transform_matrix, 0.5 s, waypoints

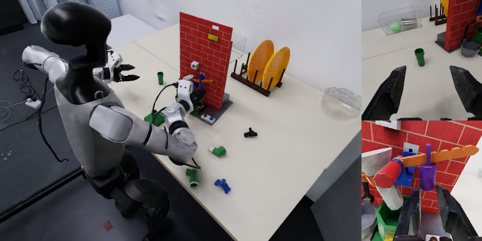R 391 -37 116, 98 21 -3, 21 -95 21, 18. L 262 231 120, 95 -19 -25, -23 -96 -14, 59. Camera -118 -534 683, 44 54 -72, 77 -64 0
right matrix: -0.014 0.213 0.977 0.391 0.216 -0.953 0.211 -0.037 0.976 0.214 -0.032 0.116; gripper: 0.018
left matrix: 0.216 -0.232 0.948 0.262 -0.191 -0.963 -0.192 0.231 0.957 -0.140 -0.253 0.120; gripper: 0.059

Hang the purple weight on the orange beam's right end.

right matrix: -0.038 0.215 0.976 0.391 0.404 -0.890 0.212 -0.045 0.914 0.402 -0.053 0.118; gripper: 0.000
left matrix: 0.216 -0.232 0.948 0.262 -0.192 -0.963 -0.191 0.231 0.957 -0.141 -0.253 0.120; gripper: 0.060
